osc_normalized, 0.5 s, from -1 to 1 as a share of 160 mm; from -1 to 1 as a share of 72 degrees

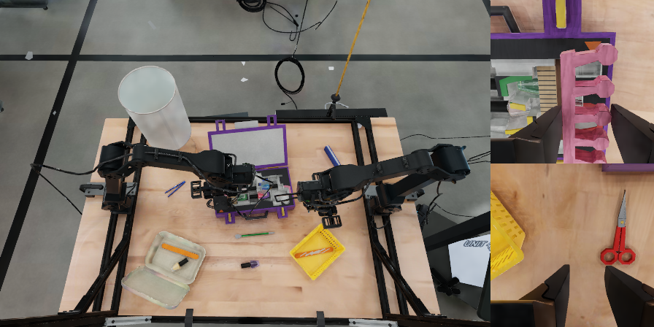R -18 -240 90, 0 0 -100, 99 13 0, 23. L 18 96 101, 1 0 -100, -11 99 0, 33. Camera -299 4 1055, 41 1 -91, 1 -100 -1

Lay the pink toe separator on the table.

[0.000, 0.000, 0.000, 0.000, 0.000, 0.000, 0.39, -0.101, 0.310, -0.111, 0.007, 0.005, -0.004, 1.00]
